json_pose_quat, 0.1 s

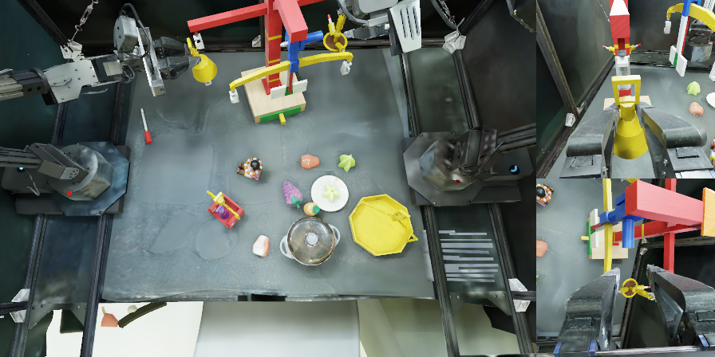R 136 -140 412, 29 56 -78, 83 26 50, 27. L 212 151 243, 27 -96 -11, -96 -27 -2, 14. Camera -257 -3 828, 29 0 -96, -2 -100 0
{"right": {"position": [0.136, -0.140, 0.412], "rotation": [0.031, -0.511, -0.792, -0.334], "gripper": 0.027}, "left": {"position": [0.212, 0.151, 0.243], "rotation": [0.396, 0.592, -0.455, 0.535], "gripper": 0.014}}

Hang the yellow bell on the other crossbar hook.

{"right": {"rotation": [0.031, -0.510, -0.792, -0.333], "gripper": 0.028}, "left": {"position": [0.214, 0.148, 0.242], "rotation": [0.397, 0.588, -0.457, 0.536], "gripper": 0.000}}
